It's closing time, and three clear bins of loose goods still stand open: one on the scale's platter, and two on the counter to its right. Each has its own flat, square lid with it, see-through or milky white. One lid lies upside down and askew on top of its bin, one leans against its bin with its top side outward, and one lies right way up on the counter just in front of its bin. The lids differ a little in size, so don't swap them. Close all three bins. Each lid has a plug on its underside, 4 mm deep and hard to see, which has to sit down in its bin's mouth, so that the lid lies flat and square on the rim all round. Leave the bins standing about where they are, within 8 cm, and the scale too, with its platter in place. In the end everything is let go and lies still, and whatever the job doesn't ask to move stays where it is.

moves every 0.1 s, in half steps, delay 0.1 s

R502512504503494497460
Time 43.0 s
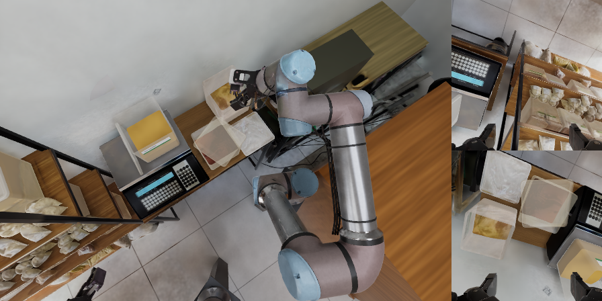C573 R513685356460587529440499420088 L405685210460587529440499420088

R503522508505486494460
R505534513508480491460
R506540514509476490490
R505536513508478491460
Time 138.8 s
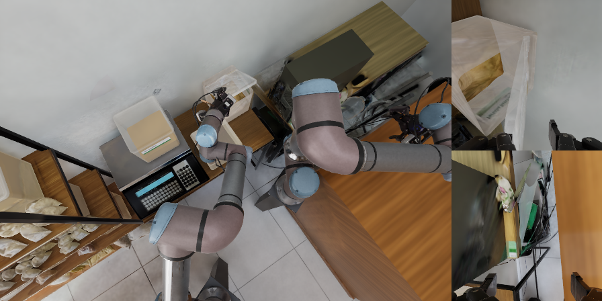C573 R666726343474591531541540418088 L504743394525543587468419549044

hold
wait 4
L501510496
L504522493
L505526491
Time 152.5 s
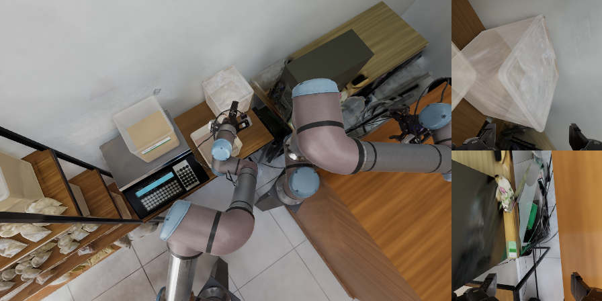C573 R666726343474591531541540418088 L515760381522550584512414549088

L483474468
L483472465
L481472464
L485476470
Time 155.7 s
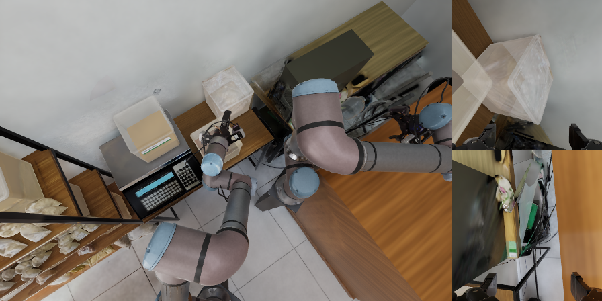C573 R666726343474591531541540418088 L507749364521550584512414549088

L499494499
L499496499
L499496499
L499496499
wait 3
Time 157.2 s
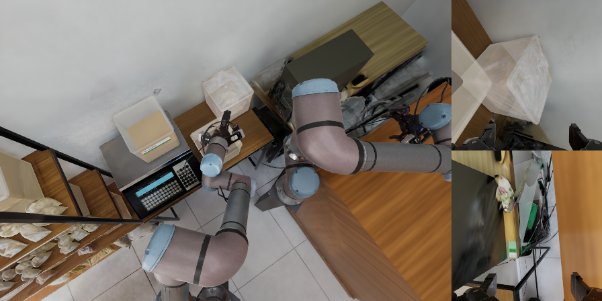C573 R666726343474591531541540418088 L506748364522550584512413548088

hold
hold
hold
hold
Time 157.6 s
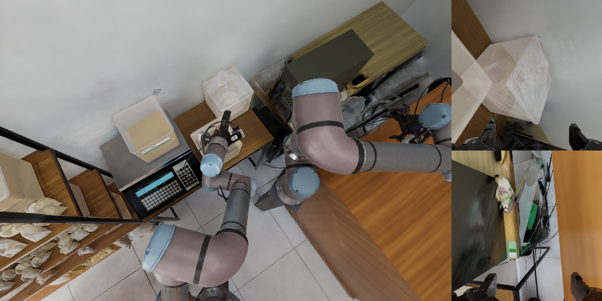C573 R666726343474591531541540418088 L506748364522550584512413548088

done
